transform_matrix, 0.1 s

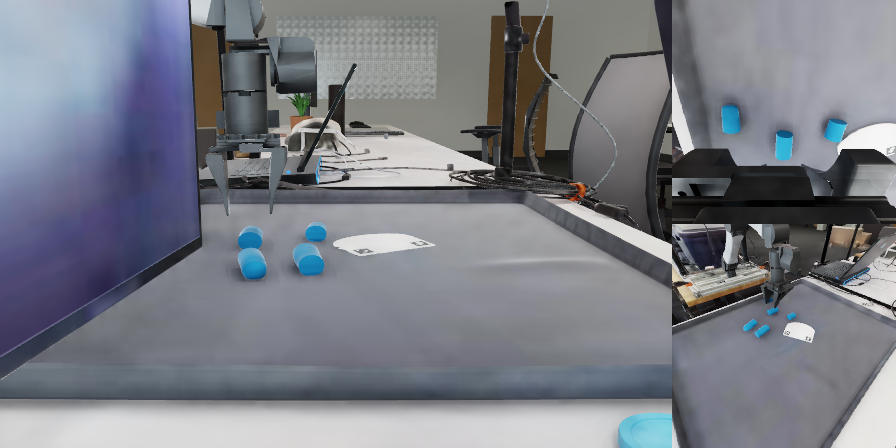R 458 -26 60, 2 -3 -100, 99 11 2, 52. Camera 572 -838 193, 0 98 -19, 100 0 0
matrix: -0.111 0.994 0.018 0.458 0.993 0.111 -0.025 -0.026 -0.027 0.015 -1.000 0.060; gripper: 0.052

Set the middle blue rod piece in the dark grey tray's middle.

matrix: -0.084 0.996 0.032 0.455 0.996 0.084 0.000 -0.016 -0.003 0.032 -0.999 0.064
